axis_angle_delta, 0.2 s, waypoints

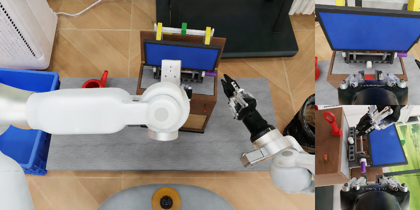R 491 -164 538, 89 45 -1, 6 -10 99, 23. L 482 -29 516, 60 -13 -79, -12 -99 8, 27. Camera 84 27 1233, 43 0 -90, 0 -100 0

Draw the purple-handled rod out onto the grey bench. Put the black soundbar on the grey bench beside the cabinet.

right position: -0.2 0.6 -0.8; rotation: -0.86 -0.49 0.17 2.9; gripper: 2.3
left position: 0.4 -0.2 0.4; rotation: 0.95 -0.31 0.00 2.1; gripper: 2.8
